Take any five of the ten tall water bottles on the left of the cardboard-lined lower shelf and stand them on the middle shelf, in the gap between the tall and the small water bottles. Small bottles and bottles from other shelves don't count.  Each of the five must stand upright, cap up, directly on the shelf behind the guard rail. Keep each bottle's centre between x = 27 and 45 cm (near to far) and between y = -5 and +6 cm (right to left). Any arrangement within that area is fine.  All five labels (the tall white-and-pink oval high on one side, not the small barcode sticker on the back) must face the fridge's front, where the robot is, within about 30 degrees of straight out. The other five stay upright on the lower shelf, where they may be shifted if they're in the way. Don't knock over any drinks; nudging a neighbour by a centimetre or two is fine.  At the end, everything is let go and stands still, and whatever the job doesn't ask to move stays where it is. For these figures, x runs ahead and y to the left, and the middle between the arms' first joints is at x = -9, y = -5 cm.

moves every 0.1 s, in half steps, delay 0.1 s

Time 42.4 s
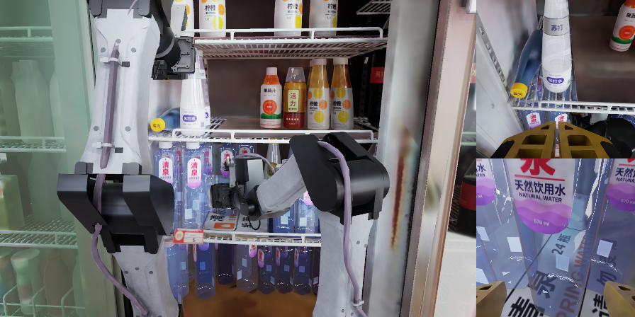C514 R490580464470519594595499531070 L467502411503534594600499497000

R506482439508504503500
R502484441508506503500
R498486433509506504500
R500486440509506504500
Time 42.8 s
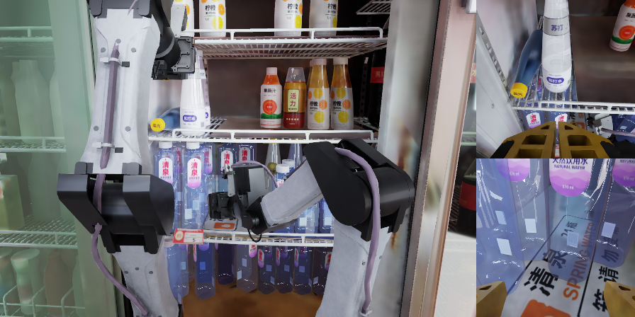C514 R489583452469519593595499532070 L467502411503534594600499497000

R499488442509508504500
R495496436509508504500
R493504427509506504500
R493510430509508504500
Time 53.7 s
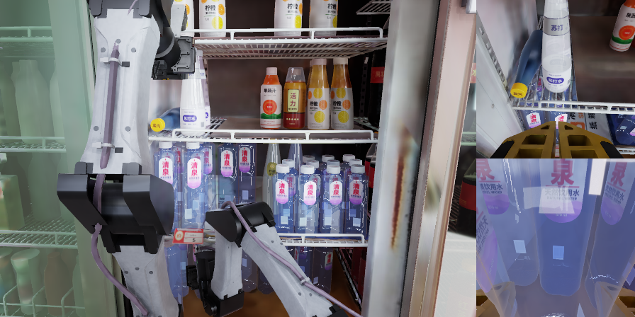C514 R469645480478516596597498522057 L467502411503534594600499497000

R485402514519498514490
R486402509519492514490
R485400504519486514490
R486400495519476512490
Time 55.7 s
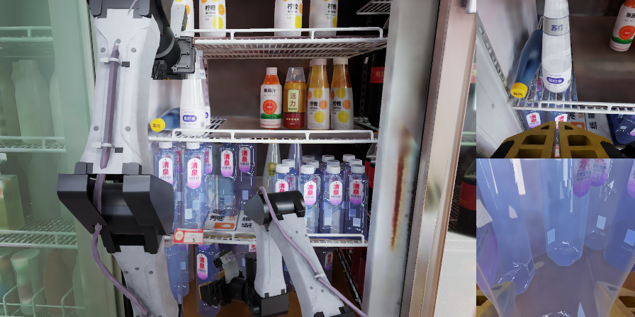C514 R474645456416518551552503585056 L467502411503534594600499497000

R493434452521458506490
R492440461518464506490
R494448465516470505490
R494458475514480505490
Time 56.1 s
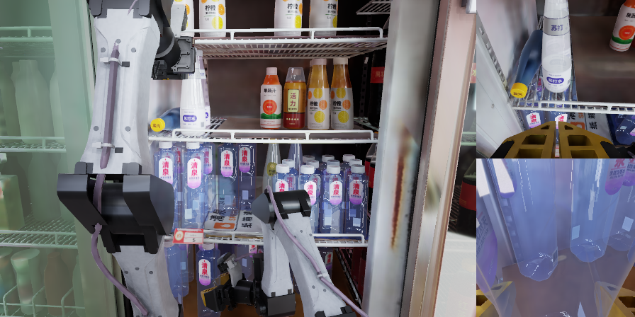C514 R475645450409517538539502592056 L467502411503534594600499497000

R493468480509486504490
R494474485506492505490
R496480489505494504490
R496482489505494504490
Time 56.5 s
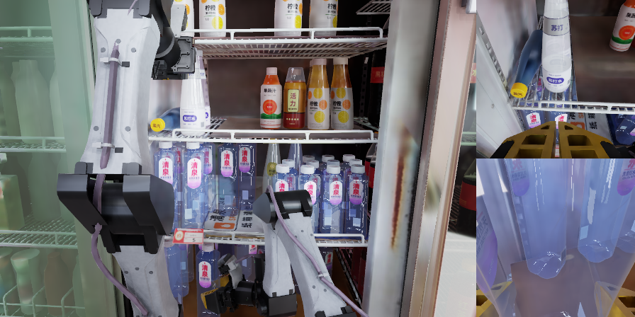C514 R475645449408517536536501593056 L467502411503534594600499497000

R497486488503494502490
R497492488500496503490
R497498488
R498502489499498502490
R498502489
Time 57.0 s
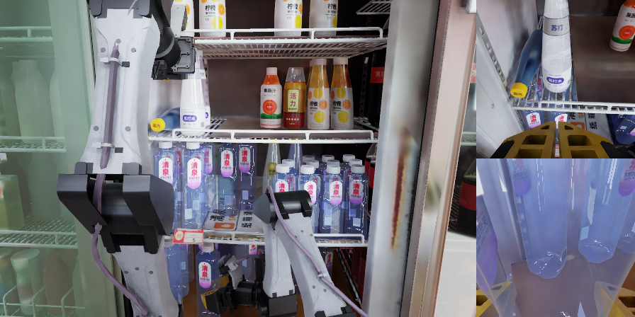C514 R475645449408516535536500593056 L467502411503534594600499497000

R497500490
R497500490
R497500490
R497500490
R497500490
R497502490
R499502492
R500502493
R500502493
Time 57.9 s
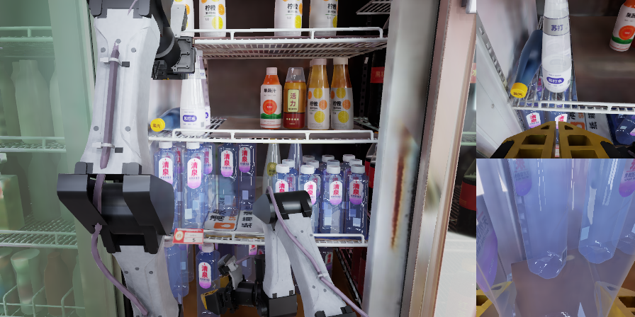C514 R475645448408516535536500593056 L467502411503534594600499497000

R500502493
R500502493
R500502493
R501500496
hold
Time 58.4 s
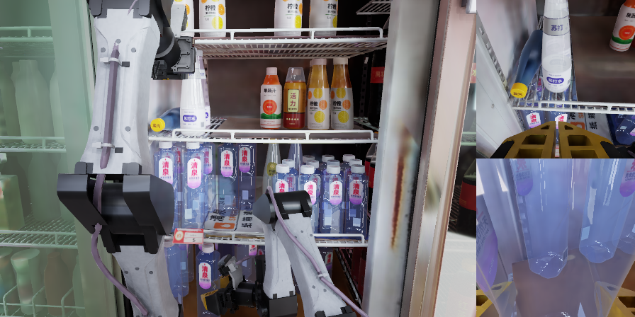C514 R475645448408516535536500593056 L467502411503534594600499497000

hold
hold
R498500499497500500531
R498500499497500500531
R518496493497500500521
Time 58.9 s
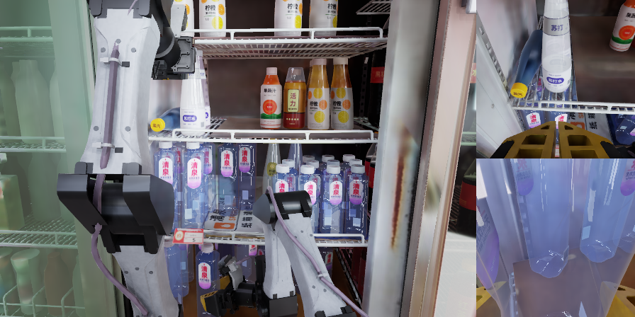C514 R476645447408516535536502593085 L467502411503534594600499497000

R537492491
R546486489
R551476496508502499500
R536468502512508497500
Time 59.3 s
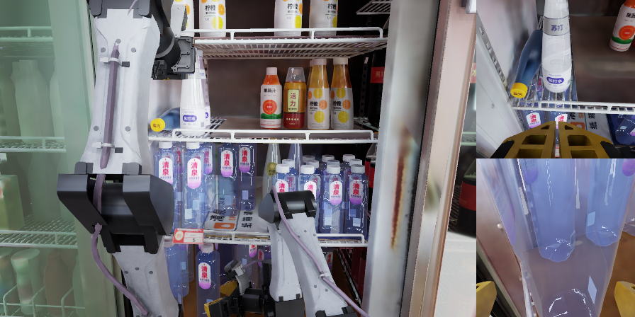C514 R482648443408519534536509593086 L467502411503534594600499497000

R525460506515512496500
R514460515515520494500
R508462526510530490500
R502464534508540489500
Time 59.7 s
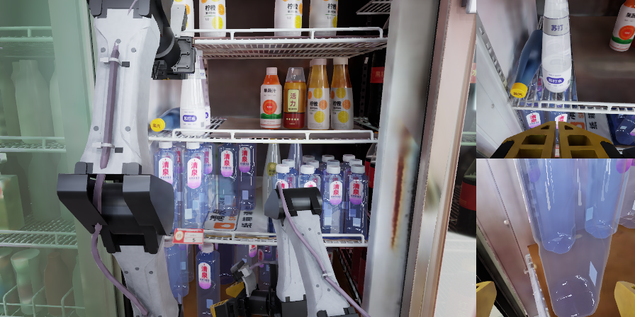C514 R485645440412522541544509589086 L467502411503534594600499497000

R492464537507546488500
R488470536505548486500
R491472538506550489500
R497472540507550490500
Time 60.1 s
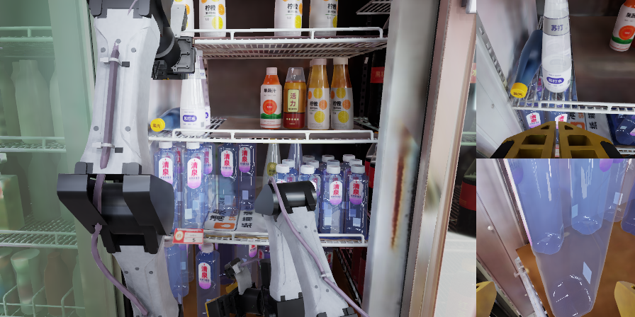C514 R482644440420528553557508582086 L467502411503534594600499497000

R498474539506550492500
R499470537508550493500
R500470533509550494500
R501472528509552494500
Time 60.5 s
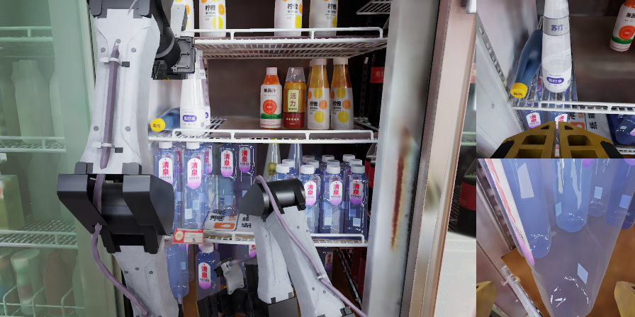C514 R479644441432532566571506570086 L467502411503534594600499497000

R504474525509552494500
R505470524512554497500
R506472522512556497500
R508474519512556497500
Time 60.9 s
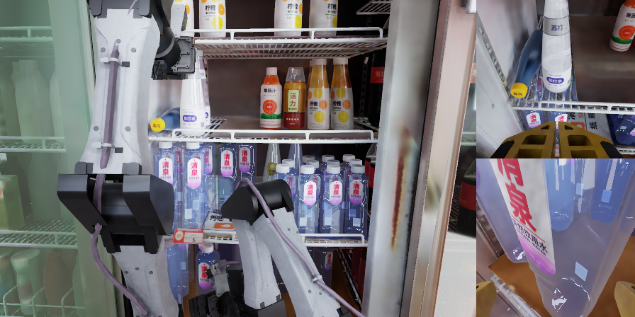C514 R476644441448534578584503555086 L467502411503534594600499497000

R508474519514554498500
R508472519516554499500
R507474518514552501500
R507480510514552501500
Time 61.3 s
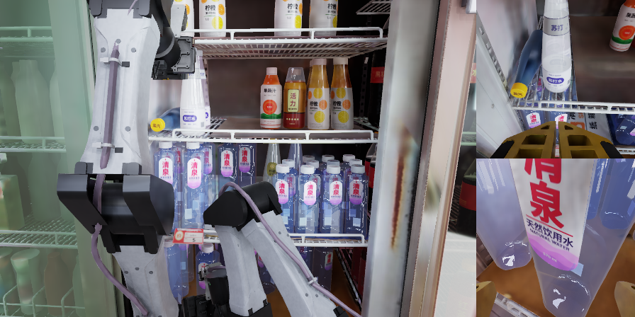C514 R475644439465533588593500537086 L467502411503534594600499497000

R508482509514552501500
R509488502516556499500
R511492496516558499500
R513490492518556499500
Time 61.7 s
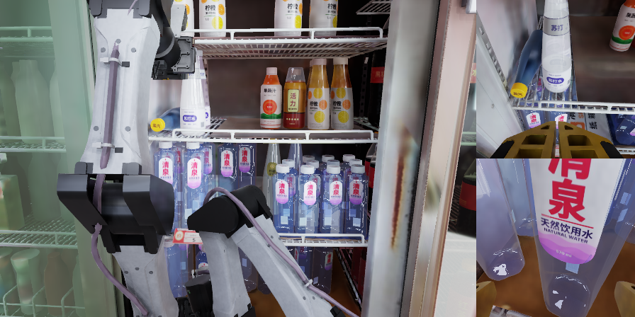C514 R473645438483530594598498518086 L467502411503534594600499497000

R515486494520552500500
R516486495519548502500
R516486492519544502500
R513486490519542502500
